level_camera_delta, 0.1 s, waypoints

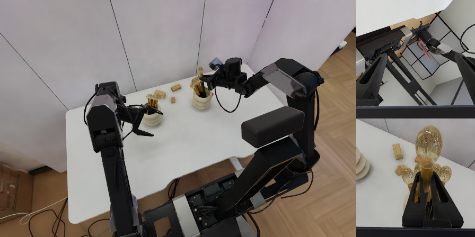R 119 600 639, -72 38 57, 62 -1 79, 13. L -94 613 381, 85 52 -3, 41 -64 65, 97. Camera 802, 0 83 55, 100 0 0

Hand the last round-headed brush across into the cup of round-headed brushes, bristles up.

R503546496500500500487 L500499501500501500501
